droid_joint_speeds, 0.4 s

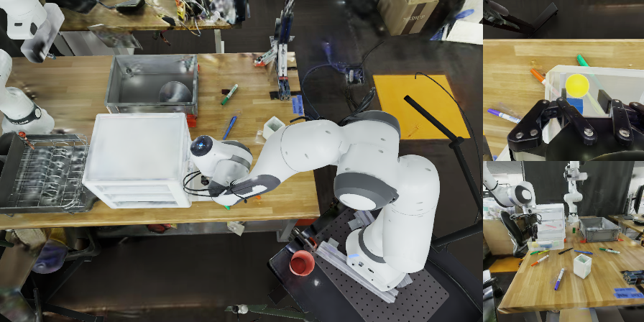R joints 32 23 -2 -118 -5 134 70, 488 267 116, -8 -12 -99, 61 78 -15, 56. Camera 114 499 1229, 34 -28 -90, -62 -78 1

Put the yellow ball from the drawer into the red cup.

[0.00, 0.04, 0.00, -0.01, -0.01, 0.05, 0.02, 0.37]
